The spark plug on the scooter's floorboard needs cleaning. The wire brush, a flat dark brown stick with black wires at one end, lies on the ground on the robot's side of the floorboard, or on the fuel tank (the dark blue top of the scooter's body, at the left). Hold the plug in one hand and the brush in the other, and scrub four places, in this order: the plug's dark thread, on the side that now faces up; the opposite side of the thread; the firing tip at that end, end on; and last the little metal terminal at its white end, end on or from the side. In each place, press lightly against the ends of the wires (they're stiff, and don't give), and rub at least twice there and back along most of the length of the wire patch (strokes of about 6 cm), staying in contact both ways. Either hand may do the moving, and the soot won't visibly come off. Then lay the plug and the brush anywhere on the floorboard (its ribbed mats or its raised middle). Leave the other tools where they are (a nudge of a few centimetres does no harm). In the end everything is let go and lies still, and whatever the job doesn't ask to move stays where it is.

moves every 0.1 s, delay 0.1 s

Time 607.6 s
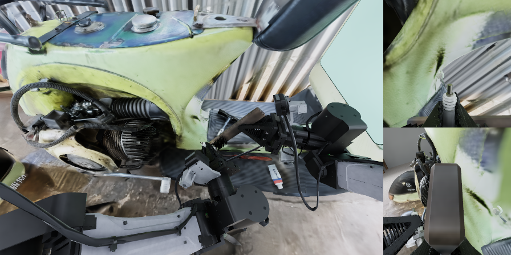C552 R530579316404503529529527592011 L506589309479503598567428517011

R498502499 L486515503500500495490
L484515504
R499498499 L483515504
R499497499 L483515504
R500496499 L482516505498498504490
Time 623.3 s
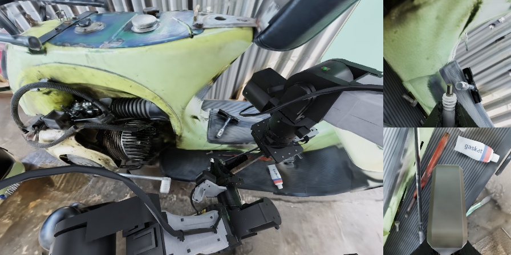C552 R549593304516597515537508408011 L514611307478505597556419517011

L494496498
L495496498
L495495498
L498494499
L499494499
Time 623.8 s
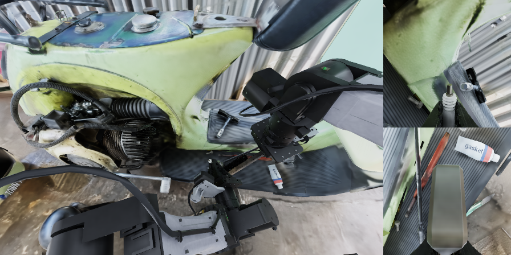C552 R549593304516597515537508408011 L513612307478506597559421518011

L501495499
L501496500
L501497500
L501497500
L501497500
L501498500
L501498500
L501498500
L501498500
L501498500
L501498500
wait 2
L510489503
L519479505501501499490
L528472509501501500490
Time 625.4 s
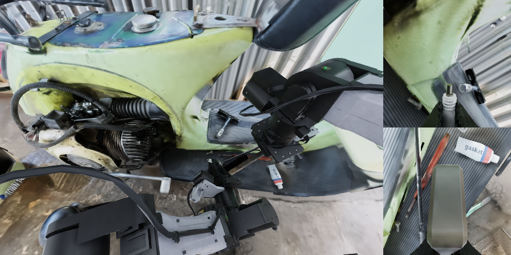C552 R549593305517597516537508408011 L512611307478506597559421518011

L532470510
R498501499 L529471509
R498501499 L524476507500500500490
R498501499 L515490504
R498501498 L509501502499501504490
